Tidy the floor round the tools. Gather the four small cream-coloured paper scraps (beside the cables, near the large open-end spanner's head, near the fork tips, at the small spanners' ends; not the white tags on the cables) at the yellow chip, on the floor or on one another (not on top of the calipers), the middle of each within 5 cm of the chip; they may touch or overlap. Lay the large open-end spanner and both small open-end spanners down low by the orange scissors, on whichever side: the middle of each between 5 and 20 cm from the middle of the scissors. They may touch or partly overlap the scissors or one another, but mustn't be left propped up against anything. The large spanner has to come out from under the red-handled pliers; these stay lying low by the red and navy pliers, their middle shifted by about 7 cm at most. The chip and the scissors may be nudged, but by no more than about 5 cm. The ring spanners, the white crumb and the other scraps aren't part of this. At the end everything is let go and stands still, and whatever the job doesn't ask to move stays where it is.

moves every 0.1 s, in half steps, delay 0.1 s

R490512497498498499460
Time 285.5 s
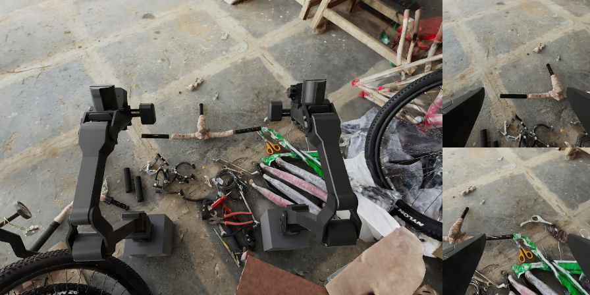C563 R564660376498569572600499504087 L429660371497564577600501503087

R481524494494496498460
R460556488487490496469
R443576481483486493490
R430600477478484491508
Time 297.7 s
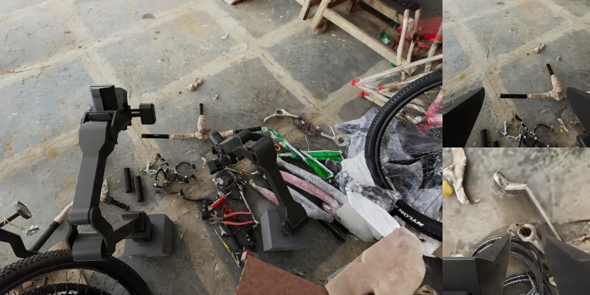C563 R509771367499600504589499545033 L429660371497564577600501503087

R502510501
R500510500
R499510502
R499510504
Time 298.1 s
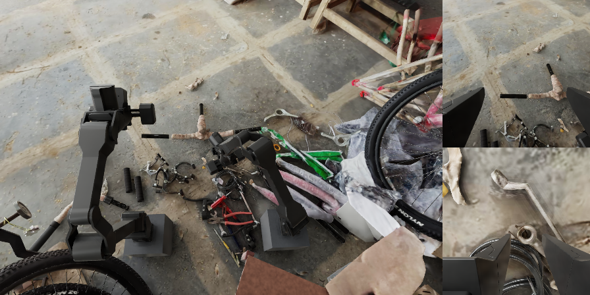C563 R509773367499600504589499545033 L429660371497564577600501503087

R498510501
R500510500
R499508502
R499506502
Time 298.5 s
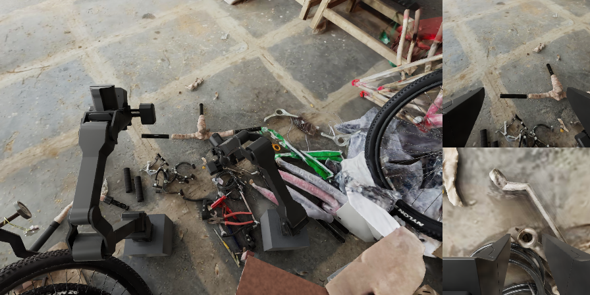C563 R509775367499600504589499545033 L429660371497564577600501503087

R500506500
R500504500
R500504500
hold
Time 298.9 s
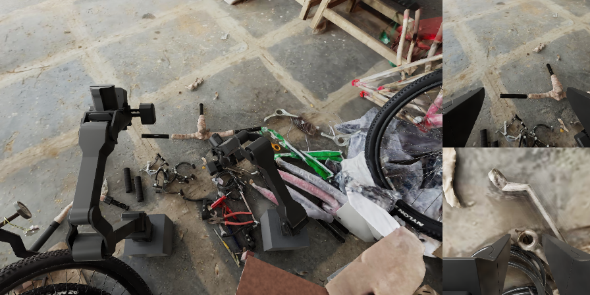C563 R509776367499600504589499545033 L429660371497564577600501503087

hold
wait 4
R501500498500500500491
R501500498498500499491
R500500500500500500484
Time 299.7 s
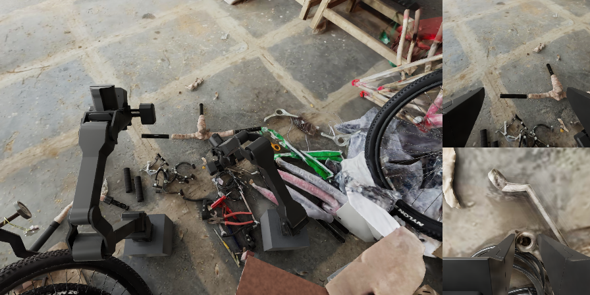C563 R509776367499600504589499545024 L429660371497564577600501503087

R499500502499500502485
R500500500500500500486
R500500500500500500488
R500500500500500500492
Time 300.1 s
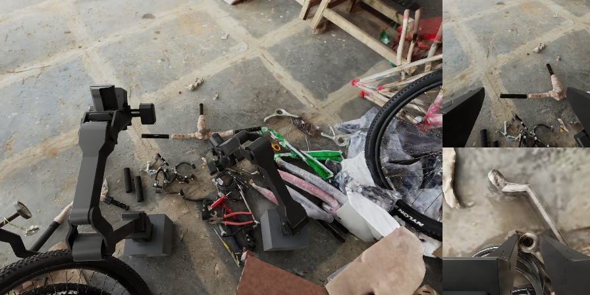C563 R509776367499600504589500545019 L429660371497564577600501503087

R502500501500500500492
R500500500500500500492
hold
hold
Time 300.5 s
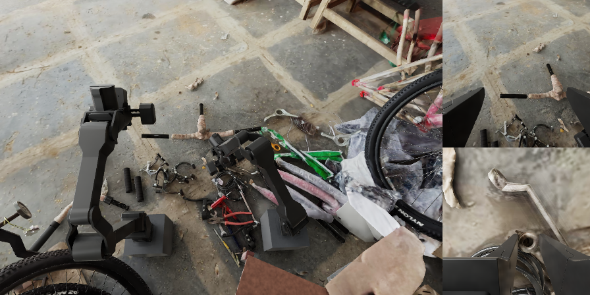C563 R509776367499600504589500545019 L429660371497564577600501503087

hold
R499492502500502500490
R499486502500504500490
R498482499
R495480496500500500490
R497480495
